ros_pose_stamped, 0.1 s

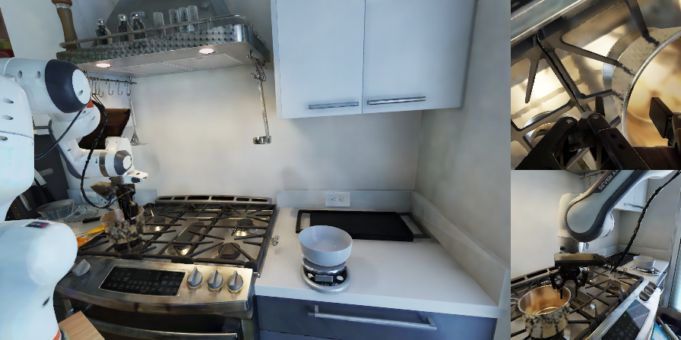R 402 454 143, -1 9 -100, 6 99 9, 49. Camera -2 -563 566, 75 61 -25, 61 -79 -7
pose: {position: {x: 0.4017, y: 0.4535, z: 0.1432}, orientation: {x: -0.031, y: -0.998, z: -0.045, w: 0.008}}
gripper: {position: 0.0491}

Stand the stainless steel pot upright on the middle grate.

pose: {position: {x: 0.4037, y: 0.4510, z: 0.1332}, orientation: {x: -0.022, y: -0.998, z: -0.051, w: 0.001}}
gripper: {position: 0.0501}
